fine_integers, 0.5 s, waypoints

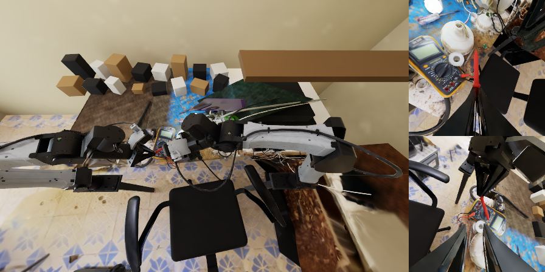R 100 76 206, 0 78 -62, 85 33 42, 27. L 100 183 168, 19 -60 -77, -72 -62 30, 7. Camera -68 -34 657, 45 -2 -89, -1 -100 1
9980,7555,20627,-12114,-21876,-10592,2664,10017,18279,16802,23690,-9520,5778,675

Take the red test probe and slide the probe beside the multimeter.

11260,8265,16739,-14858,-21858,-9069,2714,11515,23158,13678,27113,-5016,7510,0
